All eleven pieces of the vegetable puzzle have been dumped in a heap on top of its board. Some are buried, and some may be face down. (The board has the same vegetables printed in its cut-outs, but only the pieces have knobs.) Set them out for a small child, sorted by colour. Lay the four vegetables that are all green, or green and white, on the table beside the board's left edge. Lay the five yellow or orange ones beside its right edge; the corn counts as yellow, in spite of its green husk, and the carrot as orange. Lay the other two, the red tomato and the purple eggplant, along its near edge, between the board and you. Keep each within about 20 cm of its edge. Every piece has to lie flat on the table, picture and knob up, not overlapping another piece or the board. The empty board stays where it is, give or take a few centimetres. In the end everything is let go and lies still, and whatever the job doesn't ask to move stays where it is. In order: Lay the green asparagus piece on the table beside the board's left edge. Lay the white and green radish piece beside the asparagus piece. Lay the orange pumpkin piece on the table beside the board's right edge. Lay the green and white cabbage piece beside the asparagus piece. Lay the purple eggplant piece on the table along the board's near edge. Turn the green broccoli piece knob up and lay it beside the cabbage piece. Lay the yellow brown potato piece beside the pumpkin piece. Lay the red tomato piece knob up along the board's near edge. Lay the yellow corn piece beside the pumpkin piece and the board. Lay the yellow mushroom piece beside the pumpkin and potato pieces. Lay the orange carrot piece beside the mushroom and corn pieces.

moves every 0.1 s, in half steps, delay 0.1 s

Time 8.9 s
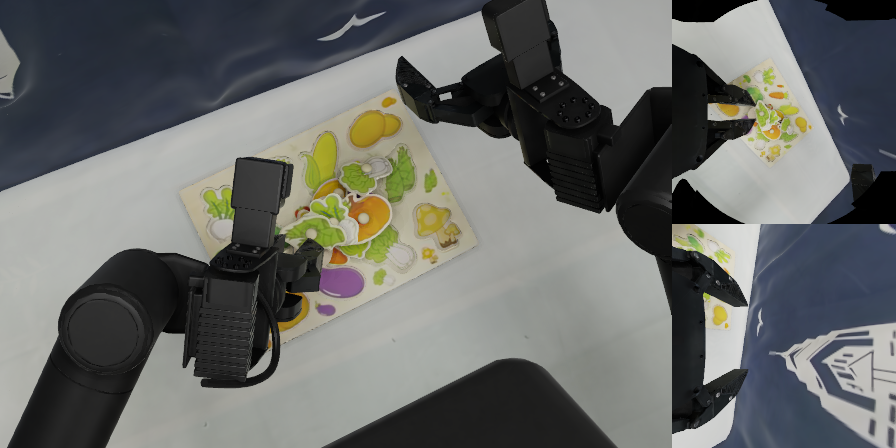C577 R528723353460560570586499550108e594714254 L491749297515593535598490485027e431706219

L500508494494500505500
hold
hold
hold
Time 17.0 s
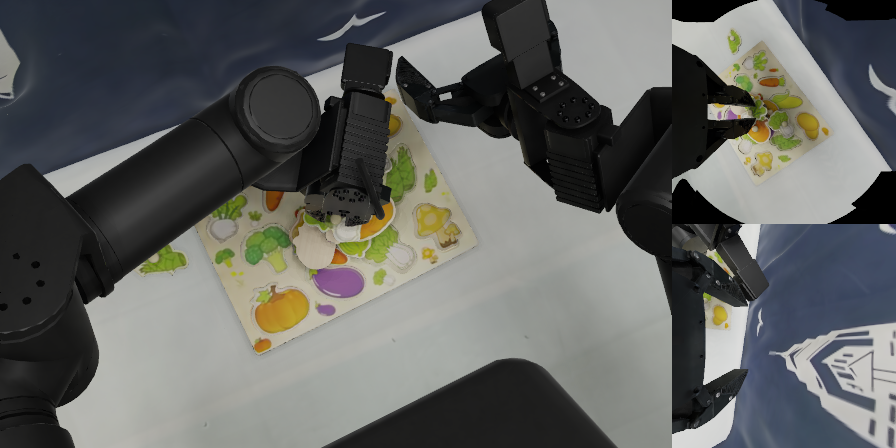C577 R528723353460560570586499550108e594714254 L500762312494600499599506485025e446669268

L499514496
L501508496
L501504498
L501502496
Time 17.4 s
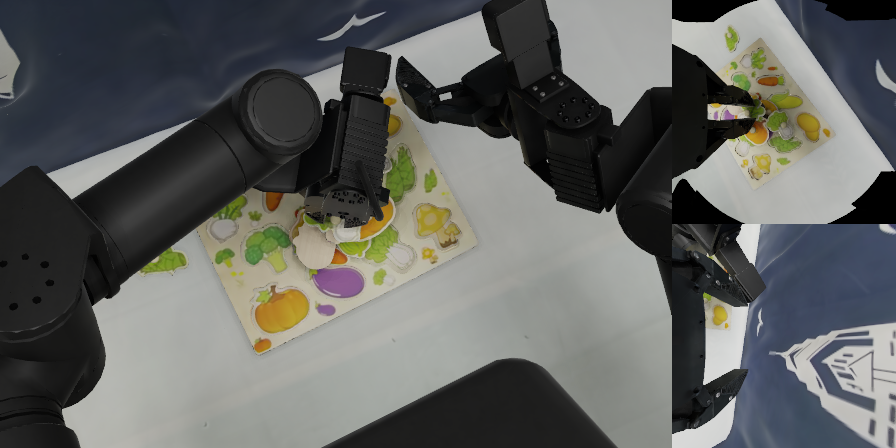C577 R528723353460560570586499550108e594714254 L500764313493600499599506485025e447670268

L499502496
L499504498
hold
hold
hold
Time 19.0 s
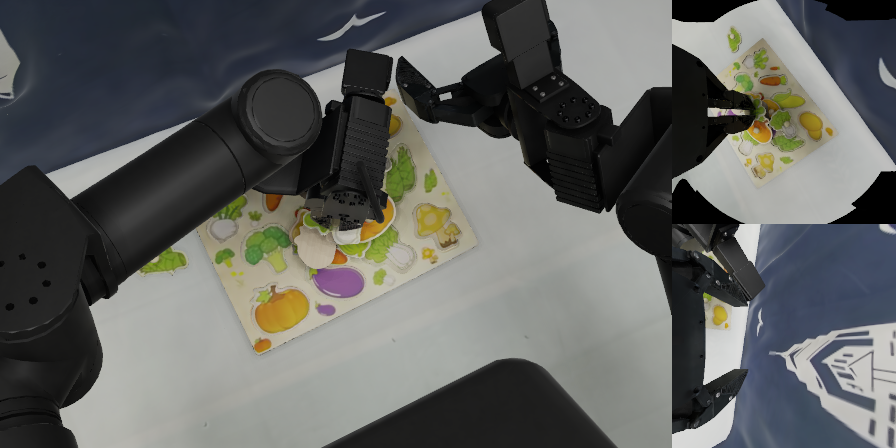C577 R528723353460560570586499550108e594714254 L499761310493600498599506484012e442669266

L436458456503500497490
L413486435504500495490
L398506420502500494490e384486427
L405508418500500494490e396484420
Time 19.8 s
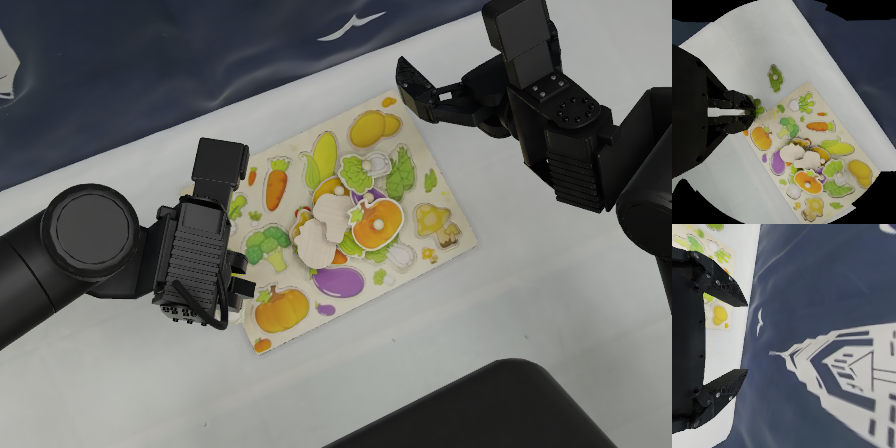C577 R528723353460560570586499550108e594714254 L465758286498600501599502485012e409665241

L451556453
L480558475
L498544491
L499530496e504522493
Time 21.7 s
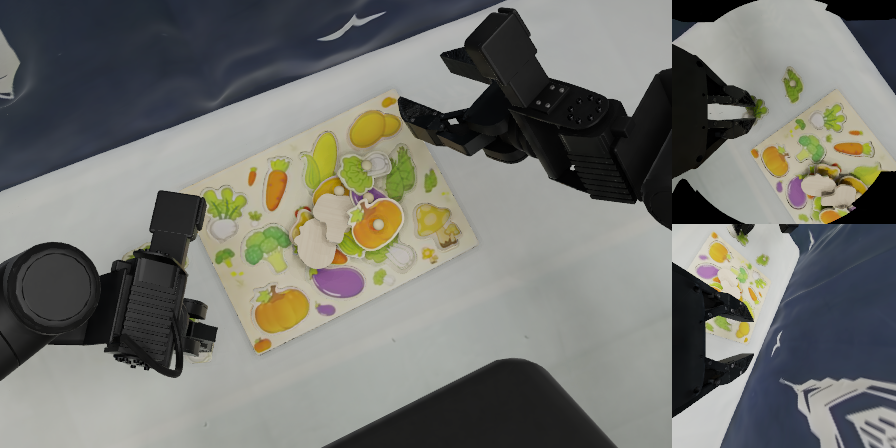C577 R524732339448572545564498577056e609705263 L457768276500600499599500485025e404668230

R482584384473470463477 L434436483
R481582386473492463490 L415464475
R482580391471514464500e452498557 L428488475
R482582384469526464500e456496550 L456494485
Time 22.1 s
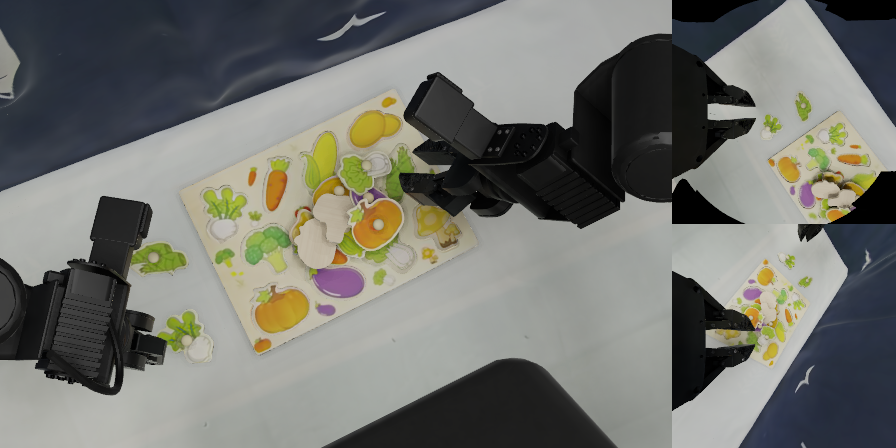C577 R521747319460589524551499586027e610698275 L442758272500600500599500485025e398661221

R492572400470528468500e470492539 L483496493
R505562418473524471500e478492531 L494496498
R510536459488510484500
R504508493
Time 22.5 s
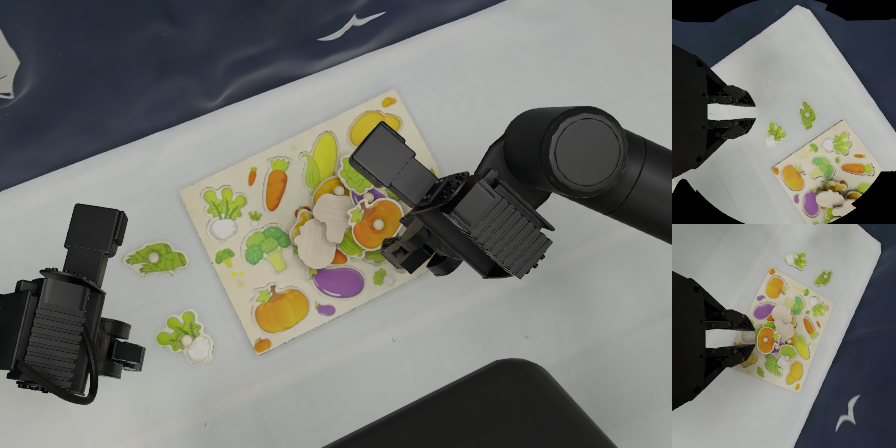C577 R519757305476596515563504578027e606697280 L440758271500600500599500485025e397659218

hold
hold
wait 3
R494506507
R488510511
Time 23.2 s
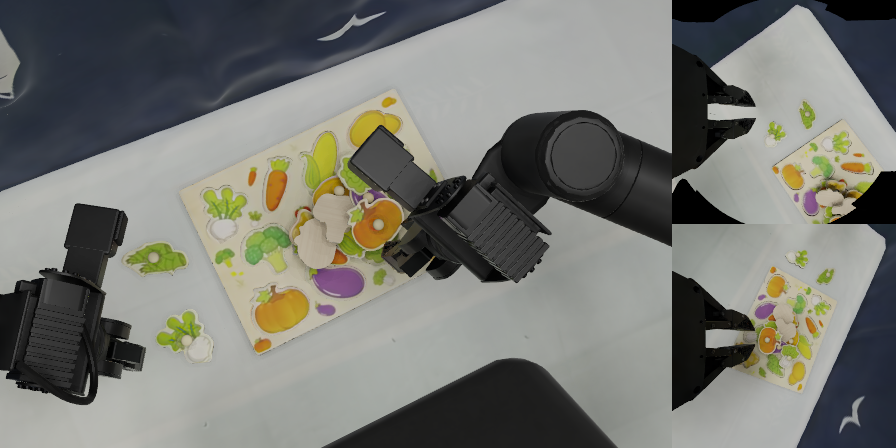C577 R519758305477596515563503578027e605697281 L440757271500600500599500485025e397659218

R475522520e481494524
R465532527e473494528
R471534527
R477534516
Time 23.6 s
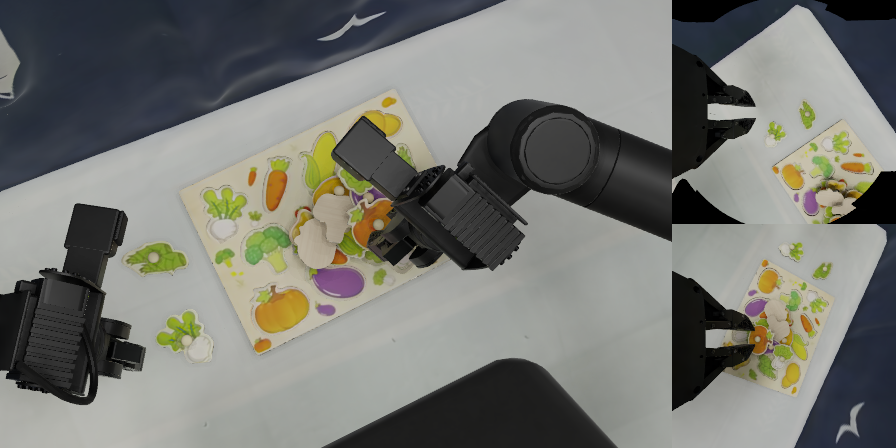C577 R515762309477596515563503578027e602697284 L440757271500600500599500485025e397659218

R488530507
R493522502
R496512501
R497506497
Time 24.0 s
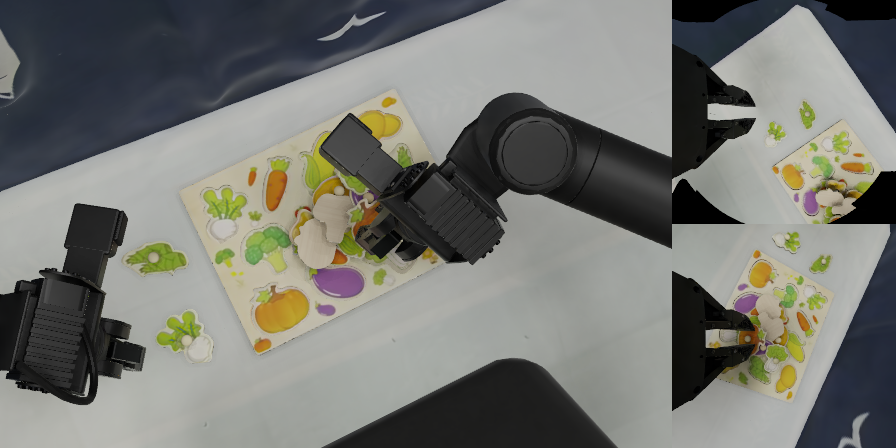C577 R512767311477596516563503577027e599698284 L440757271500600500599500485025e397659218

Re503494505
Re505494506
hold
hold
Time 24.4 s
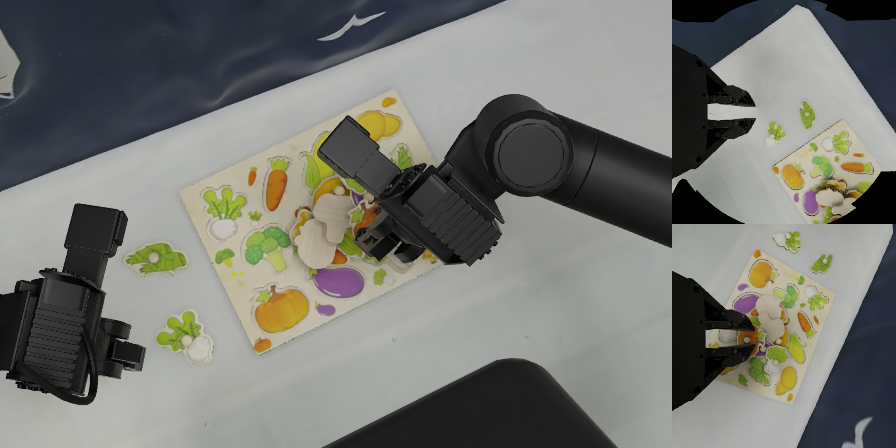C577 R512768311477596516563502578027e599698285 L440757271500600500599500485025e397659218

hold
R500500500500498500474
R500500500500498500474
R502500501502500501482
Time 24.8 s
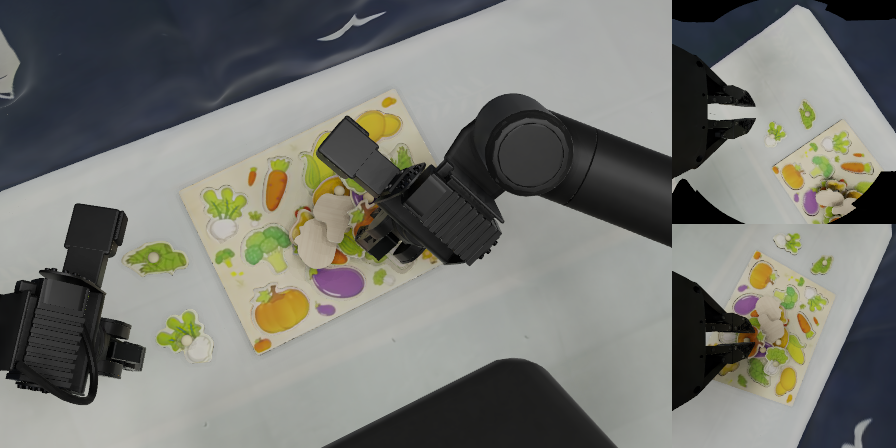C577 R512768311477596515562503578012e599698285 L440757271500600500599500485025e397659218

R502500501502500501489
R501500498500500500489
R500500500500500500489
R500488500
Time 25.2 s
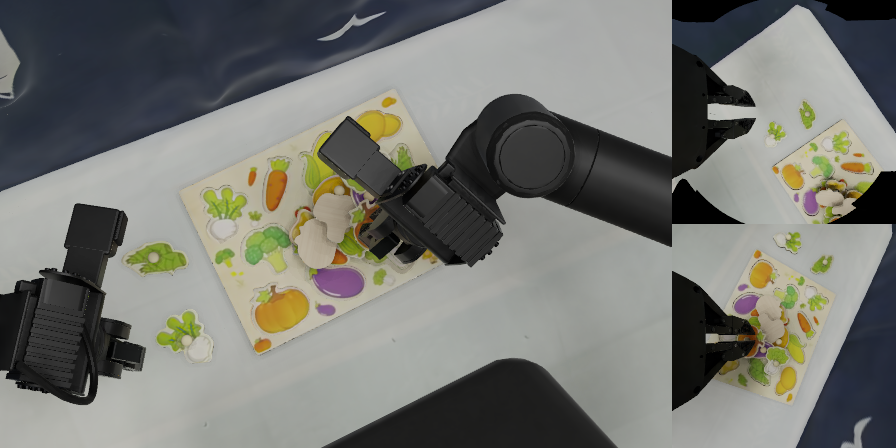C577 R512768311477596516563503578012e599697285 L440757271500600500599500485025e397659218

R500474500
R503442505499500498490
R507416512497500495490
R543436546496500491490
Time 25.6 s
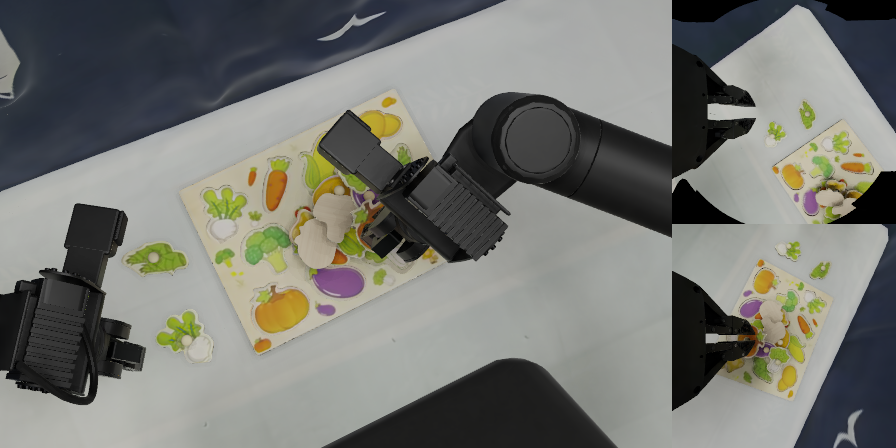C577 R513760310478597513563503578012e600695288 L440757271500600500599500485025e397659218

R581468571492500485490e529420558
R607498589490502478490e527414558
R611506597491502474490
R599532583490502478490
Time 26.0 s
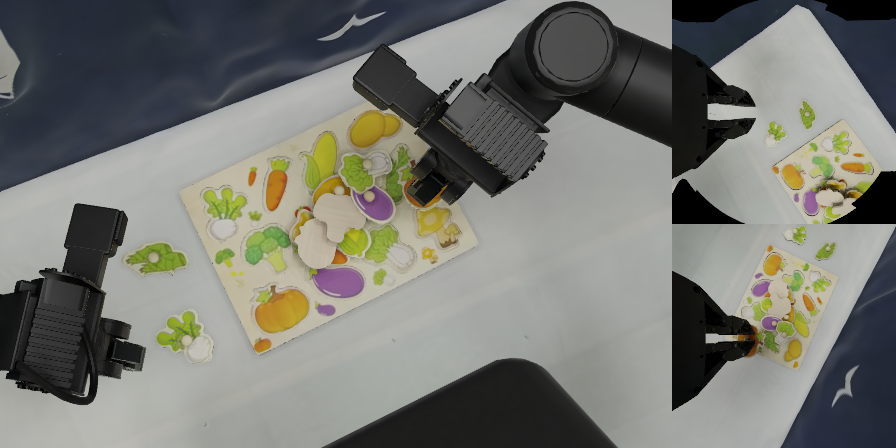C577 R529755322489599506562502578012e603683297 L440757271500600500599500485025e397659218

R585552573490502483490
R548564541493502490490e480498511
R516564517e488500507
R505546506
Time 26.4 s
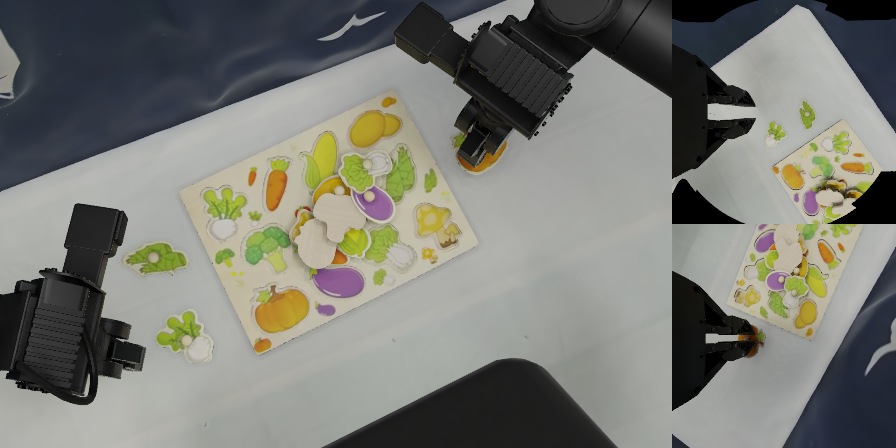C577 R543766334499600500563500577012e600680300 L440757271500600500599500485025e397659218

R502530499
R497514497
R499506498e500492506
Re500490506
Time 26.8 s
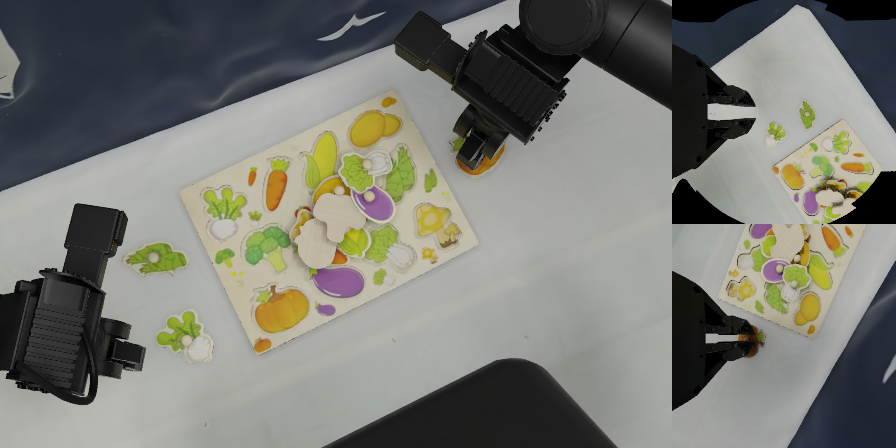C577 R543771334500600500563500577012e599681300 L440757271500600500599500485025e397659218

hold
hold
hold
R500500500500500500515
R500500500500500500515
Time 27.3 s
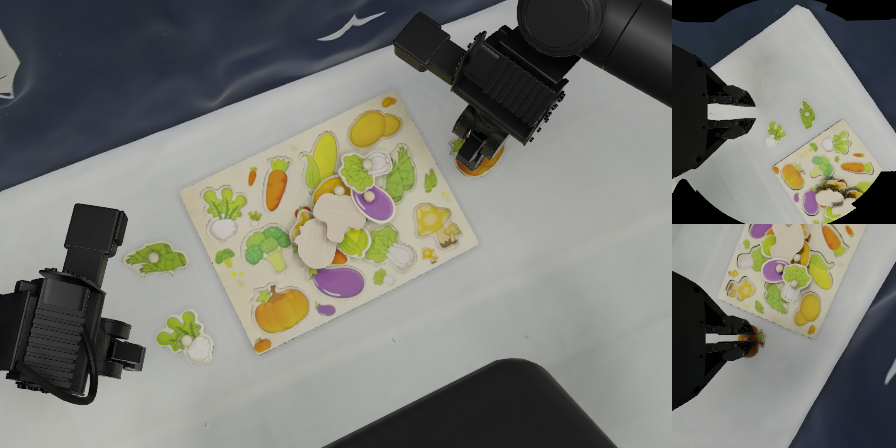C577 R543771334500600500563500578012e599679301 L440757271500600500599500485025e397659218

R500488500500500500513
R500476500500500500506e510466515
R497450489e518454518
R497428480
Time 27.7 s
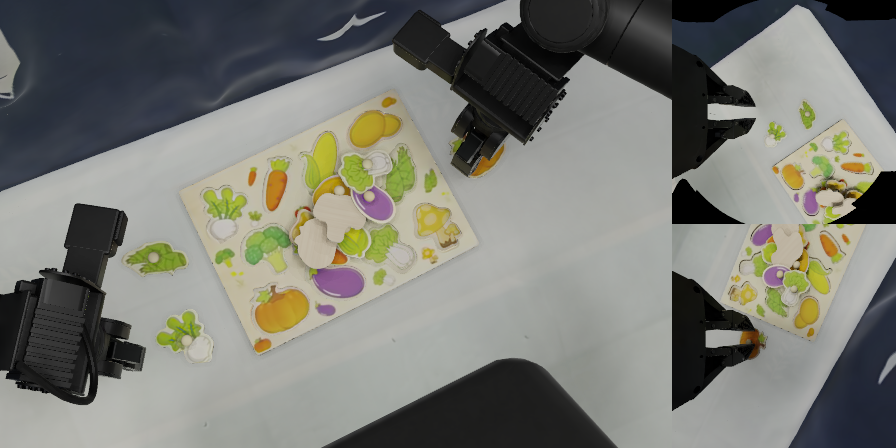C577 R542768333499600499564501577026e601677302 L440757271500600500599500485025e397659218

R482444441
R469468406502498499500
R471490392
R475500401
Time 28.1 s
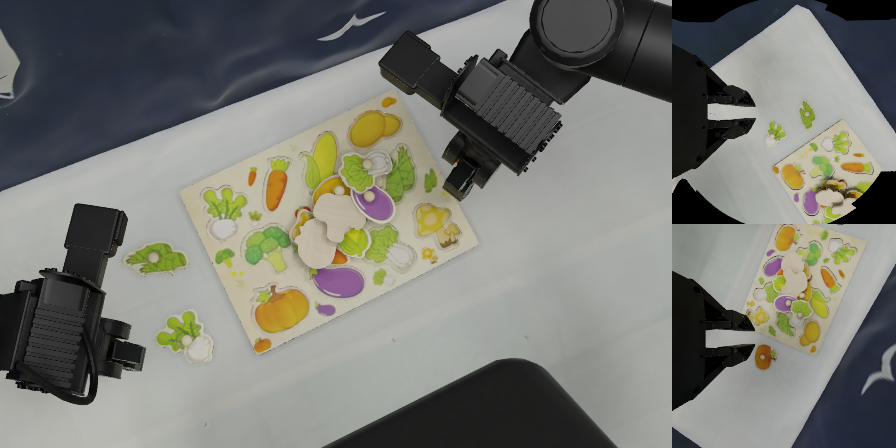C577 R538758321500600501564499577026e605673302 L440757271500600500599500485025e397659218

R484502433
R491504454e499496502
R497502482e498490506
R501500496
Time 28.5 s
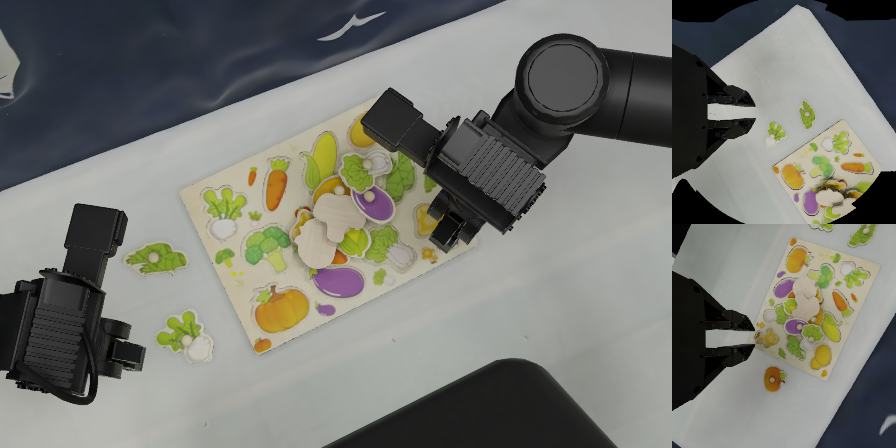C577 R535758308500600500563500578026e606674301 L440757271500600500599500485025e397659218

hold
hold
hold
R494506505
R490514507
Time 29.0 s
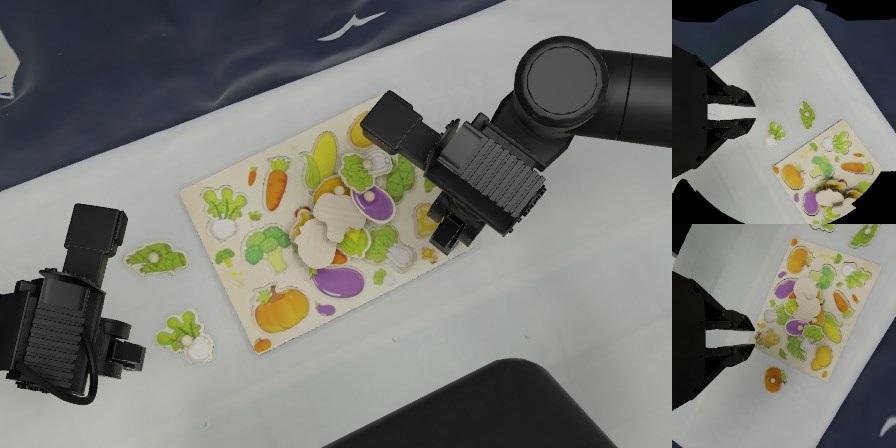C577 R534758308500600501563499578026e605674301 L440757271500600500599500485025e397659218

R480532517
R473546521
R479550515
R488548507
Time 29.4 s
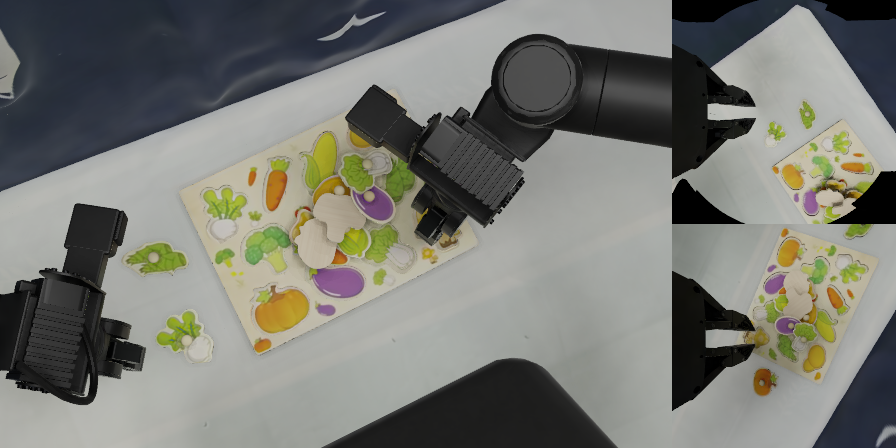C577 R530765312500600501563499578026e601676302 L440757271500600500599500485025e397659218

R498538501
R499526498
R501514496
R501506496
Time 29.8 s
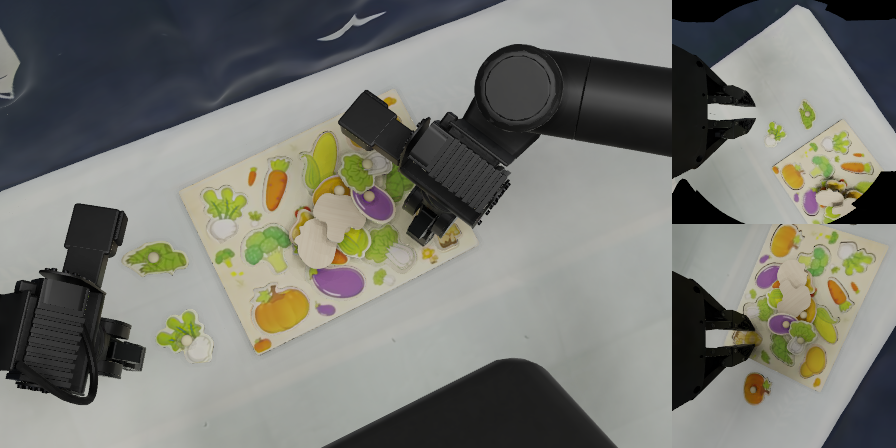C577 R529770313500600501563499578026e599679302 L440757271500600500599500485025e397659218

R501504498
hold
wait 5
R501500498502500501474
R501500498502500501474
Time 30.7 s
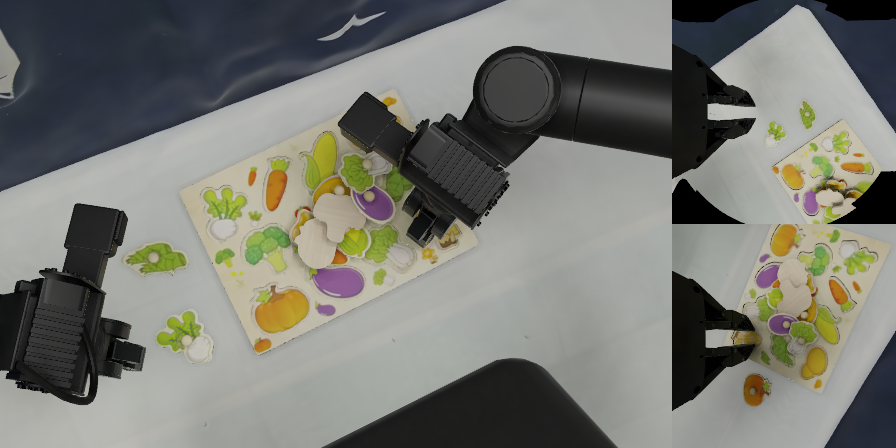C577 R529771312500600501563500578019e598679301 L440757271500600500599500485025e397659218

R502500501500500500482
R505500506
hold
hold
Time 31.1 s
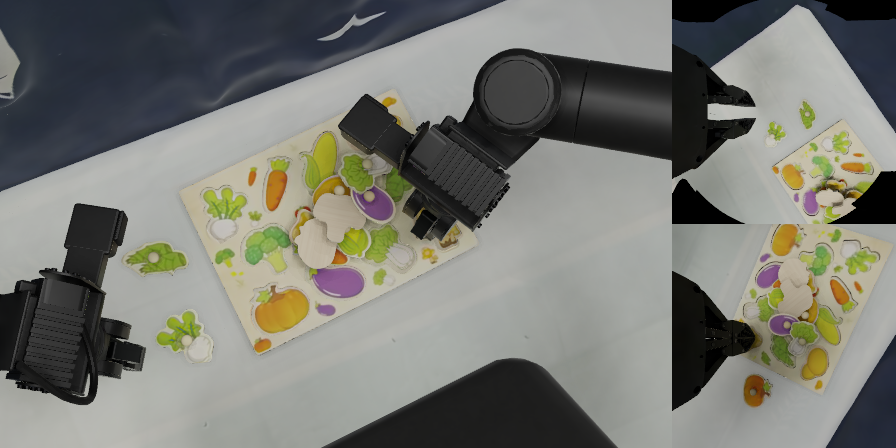C577 R530771313500600501563499578000e599679301 L440757271500600500599500485025e397659218

hold
R498484499
R498472499
R499440510
R499412516
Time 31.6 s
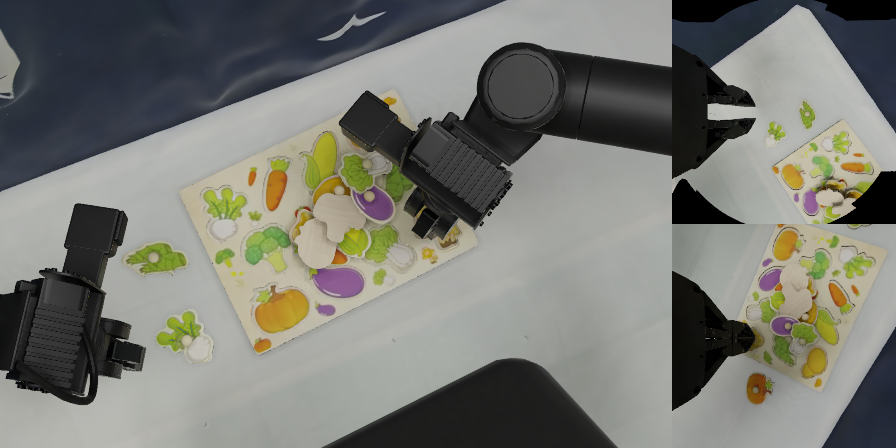C577 R530766312500600500563500578000e599677303 L440757271500600500599500485025e397659218

R500434571
R503470618
R508496644
R504504643
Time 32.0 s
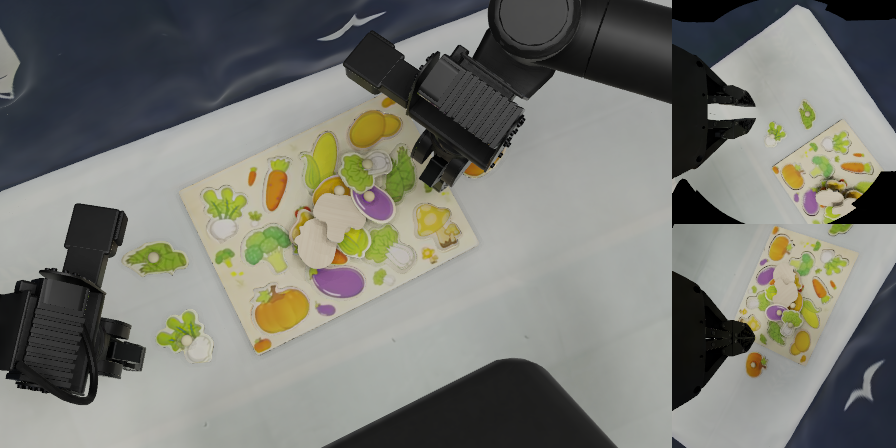C577 R531758327500600500562500579000e596672306 L440757271500600500599500485025e397659218

R503518634
R499526627e416466530
R496540584e435468523
R503552561e446480514
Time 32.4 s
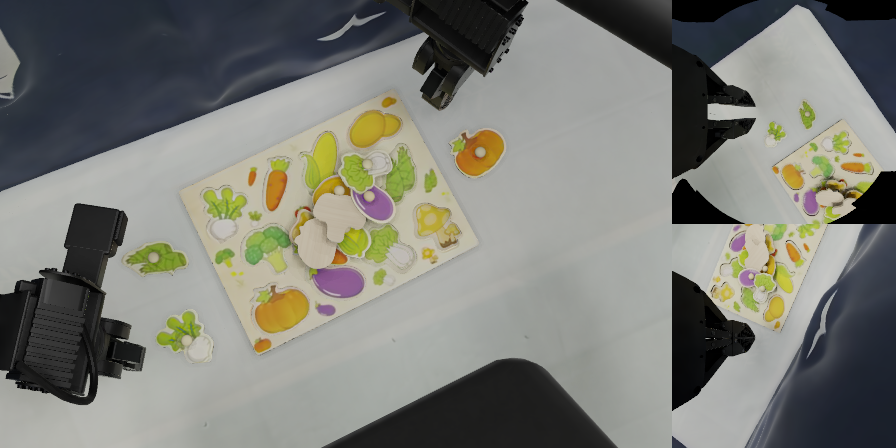C577 R531764353498600500563501578000e583669311 L440757271500600500599500485025e397659218

R507546525
R505532504
R500514500
R501508496
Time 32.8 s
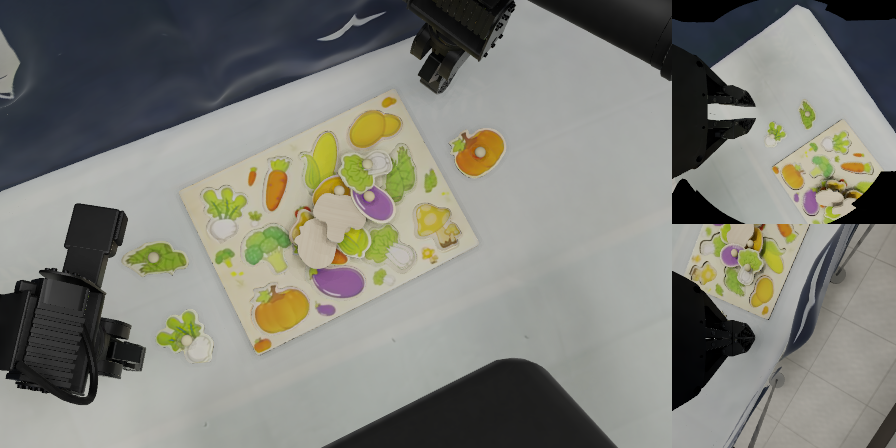C577 R532770357500600501563499578000e578667312 L440757271500600500599500485025e397659218

R501504498
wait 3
R498490499
R498478499
R507448498
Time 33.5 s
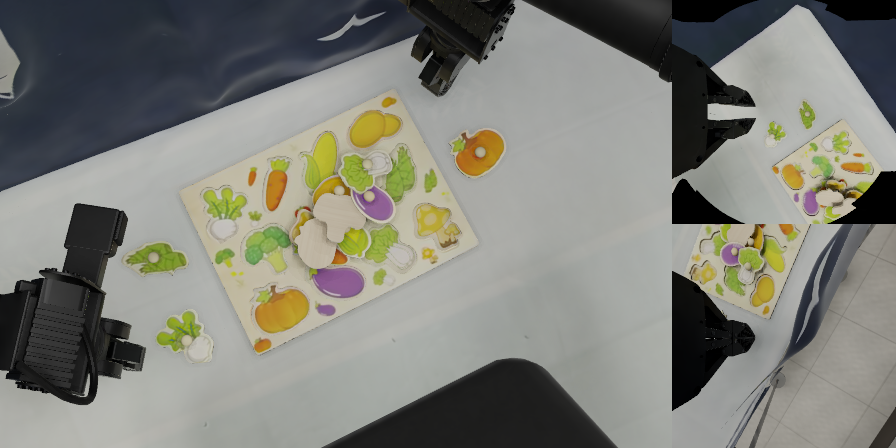C577 R532769356501600500563499578000e580666312 L440757271500600500599500485025e397659218

R520424497
R560434493e577456501
R593456481e603456490
R614480481
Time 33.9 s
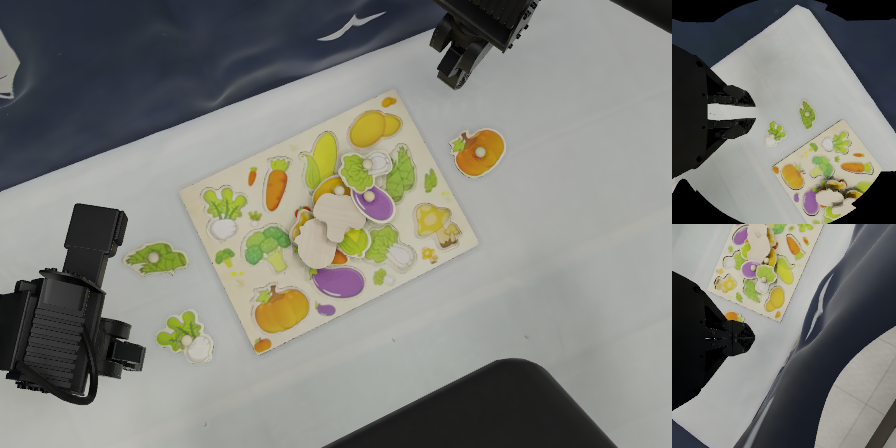C577 R539759354499600500563500578000e588662312 L440757271500600500599500485025e397659218

R596492478
R559498484
R541500487
R514500494e511484499
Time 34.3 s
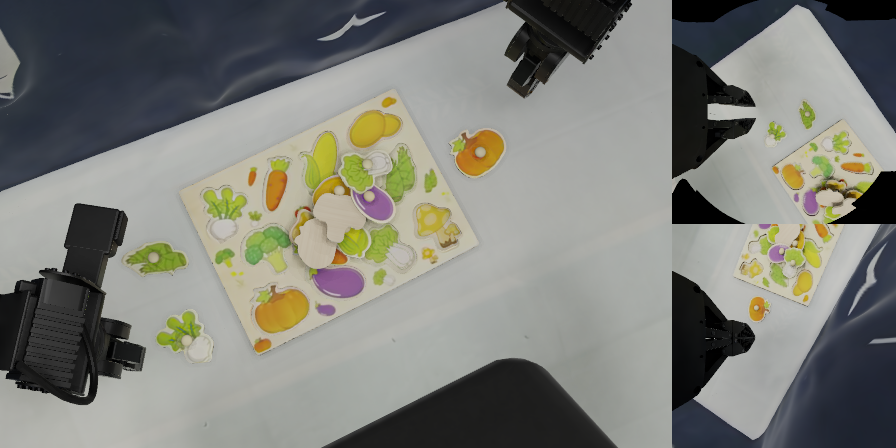C577 R556757351500600501563499578000e604658308 L440757271500600500599500485025e397659218

R507500498e501486502
hold
hold
hold
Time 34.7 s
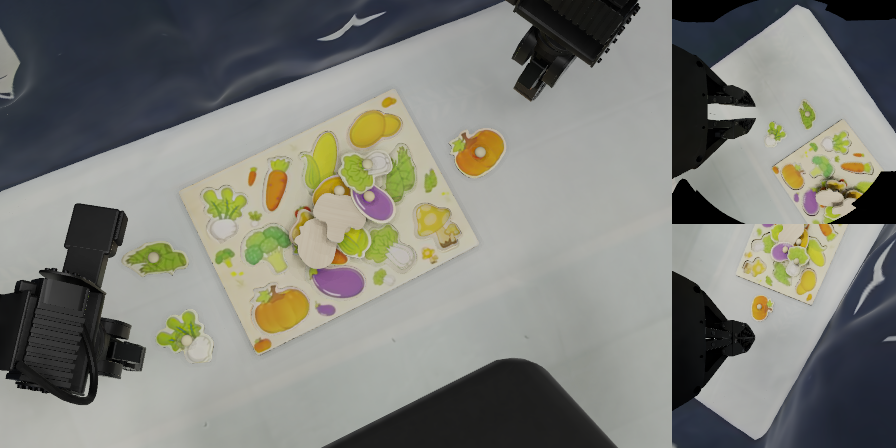C577 R557757350500600501563499578000e605656308 L440757271500600500599500485025e397659218

hold
L512502510502500501500
L522502517504500501500
L556500537508500500500
L579502550510498501500
L606502566513498500500
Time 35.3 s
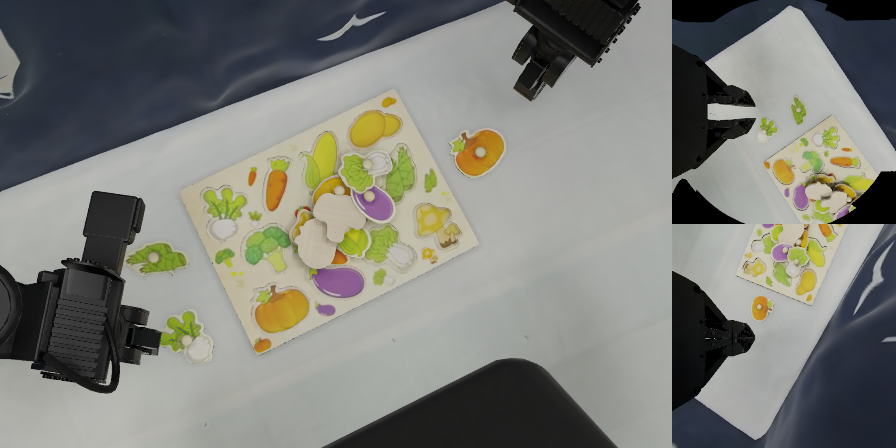C577 R557757350500600501563499578000e605656308 L446757277499600505599502486025e399661223

L614504573515498500500
L621504577516498503500
L619504576516498503500e567552578
L621502577515498500500e576550574
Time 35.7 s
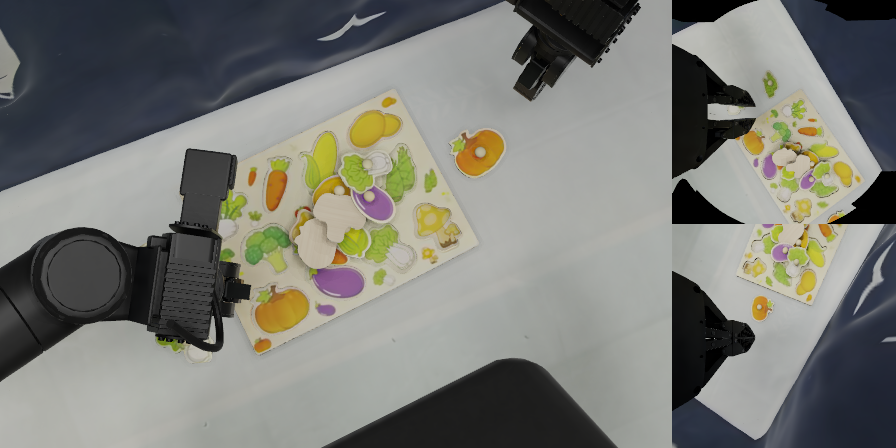C577 R557757350500600501563499578000e605656308 L472757294496598517599506488025e410669240

L619504578515496500500
L618502580516498503500
L617504578516498503500
L607504569514496502500
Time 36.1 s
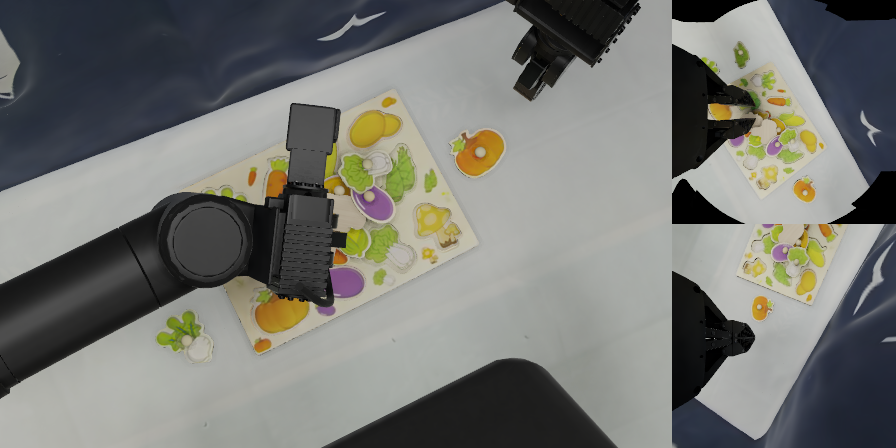C577 R557757350500600501563499578000e605656308 L492757309495596527599508491025e424676252

L593504558512496501500
L564506539508498502500
L539506524
L516506511e517492513
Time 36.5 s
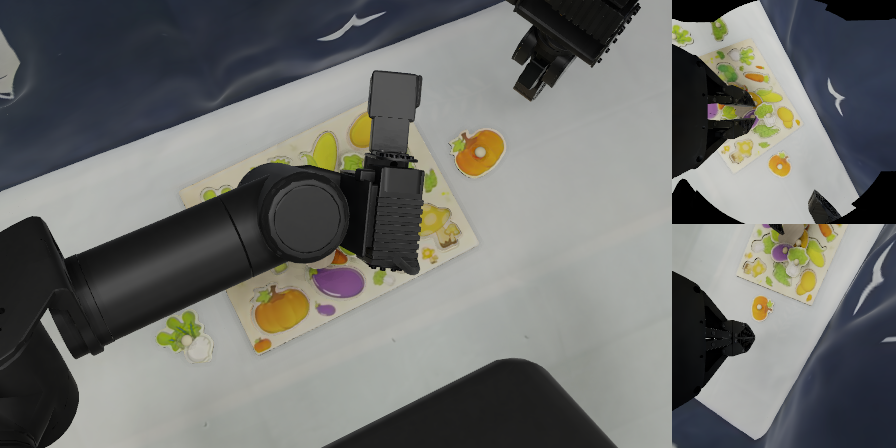C577 R557757350500600501563499578000e605656308 L509757320493594534599509493025e439678261

L506502502e504492507
hold
hold
hold
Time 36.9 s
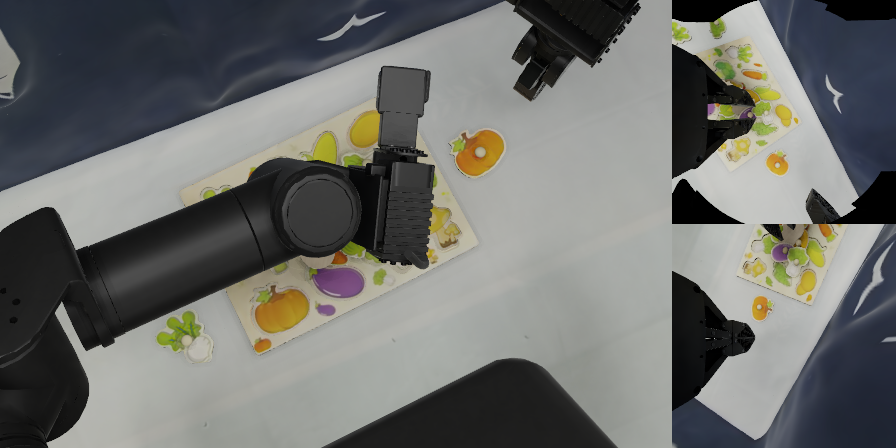C577 R557757350500600501563499578000e605656308 L509758320493594534599510493025e441677262

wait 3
L502506509
L501510517
L500520535502500501500
L500530550
L498536543
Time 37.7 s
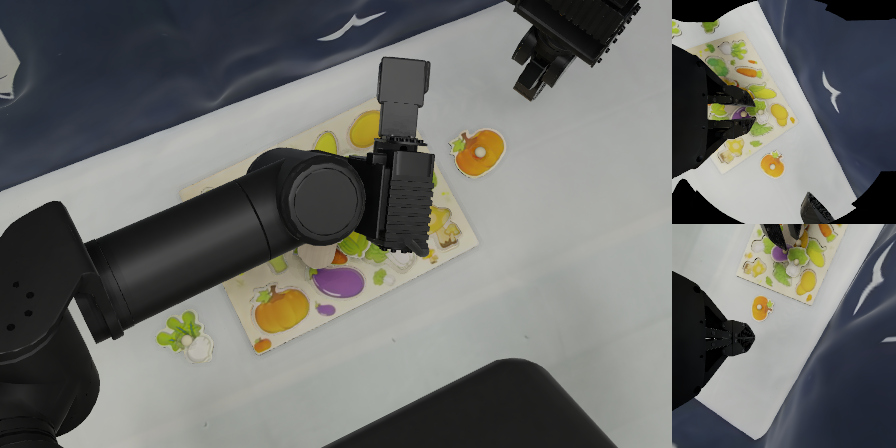C577 R557757350500600501563499578000e605656308 L510761325494594535599509493025e444677263

L495536532
L497532518
L497524510
L499514502
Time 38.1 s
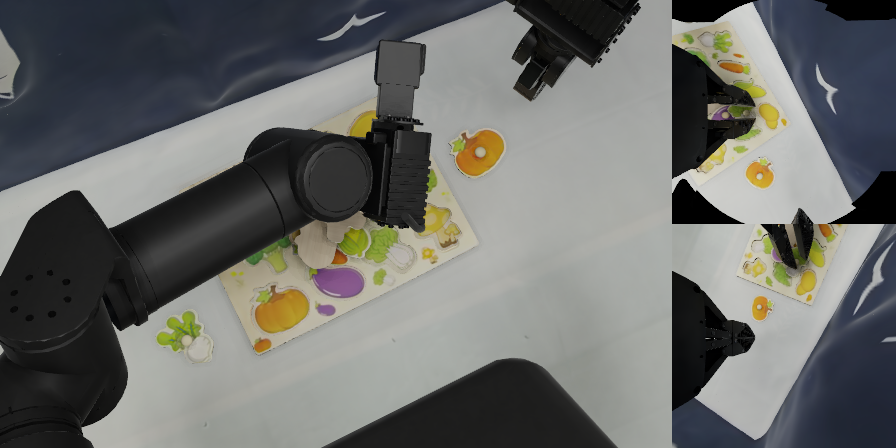C577 R557757350500600501563499578000e605656308 L510766331493593535599510494025e449677265

L500506500e500510494
L501504498e498510493
L503502497
hold
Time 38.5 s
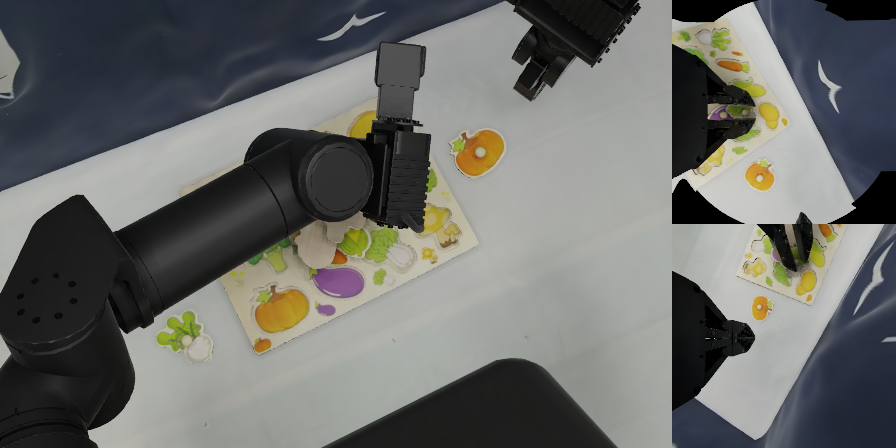C577 R557757350500600501563499578000e605656308 L510768331493593535599510493025e450679265

hold
hold
L500500500502500501475
L500500500502500501475
L501500498501500498483
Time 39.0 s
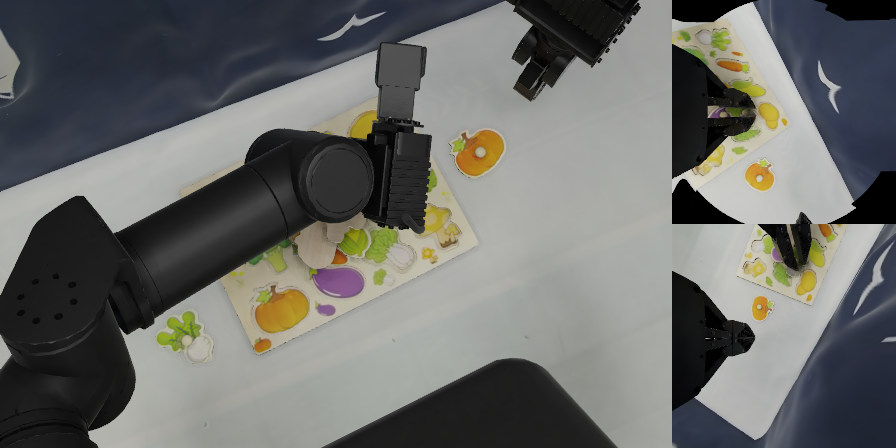C577 R557757350500600501563499578000e605656308 L510768331493593536599510493012e450679264

L500502500500500500488
L500500500500500500488
L500500500500500500488
L500490500
L500482500
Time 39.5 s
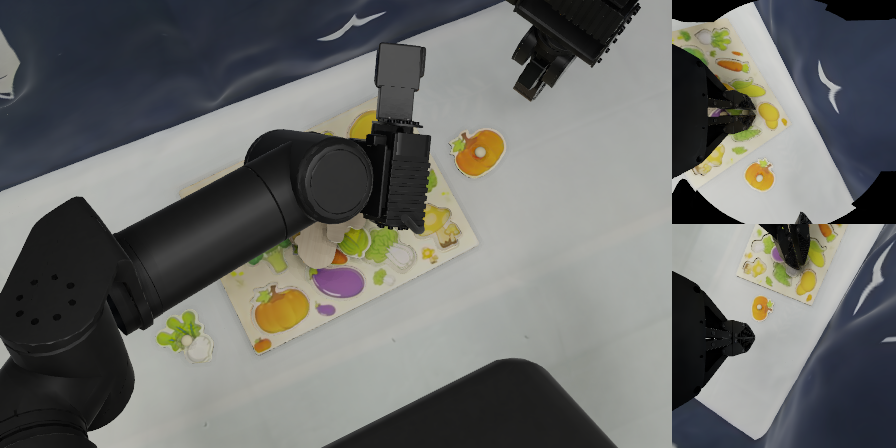C577 R557757350500600501563499578000e605656308 L510768331493593535599510494012e449678264

L499460502
L499442504
L500448506
L501464504
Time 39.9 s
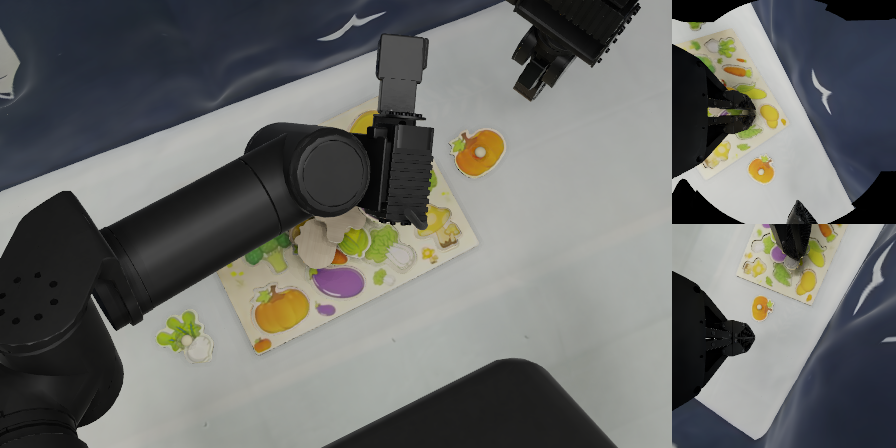C577 R557757350500600501563499578000e605656308 L510759331493593535599510494012e448676265

L499484502
L499492502
L498496501
L498496501
